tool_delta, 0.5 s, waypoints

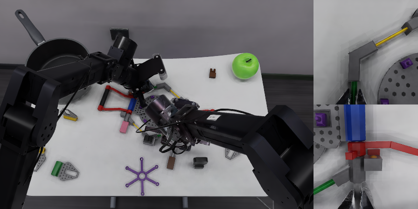R 70 821 273, 5 98 21, 97 1 -24, 8. L -5 827 443, 57 81 16, 27 0 -96, 6. Camera 841, 1 91 42, 100 -2 0

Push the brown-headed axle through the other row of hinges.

R501499500500501500521 L487504505499495498494
